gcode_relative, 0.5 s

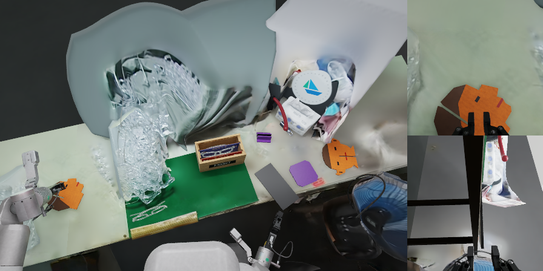R 261 -308 0, 87 -49 0, 0 0 100, 23. L 411 523 86, 48 13 -87, 27 -96 1, 12. Camera 73 -12 1133, 44 -2 -90, -6 -100 -1

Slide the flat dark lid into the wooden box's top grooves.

T1 G91 G1 X15.9 Y-8.3 Z0.2 A0.0 B0.1 C0.1 S23.9
T2 G91 G1 X0.0 Y0.0 Z0.0 A0.0 B0.0 C0.0 S11.1
